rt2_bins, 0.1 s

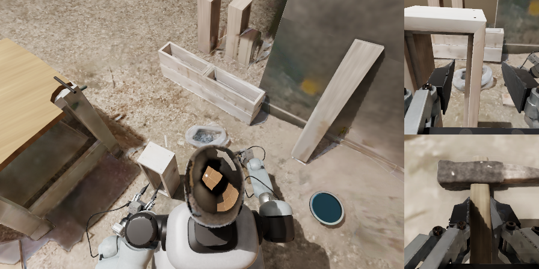R 546 -266 13, 56 14 -82, 24 -97 0, 20. L 219 248 462, 86 -50 -10, -50 -87 0, 49. Camera -106 38 1570, 48 -3 -88, -5 -100 1

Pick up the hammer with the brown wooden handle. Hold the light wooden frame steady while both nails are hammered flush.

0 125 128 129 128 129 127 255 128 128 128 128 128 128 115
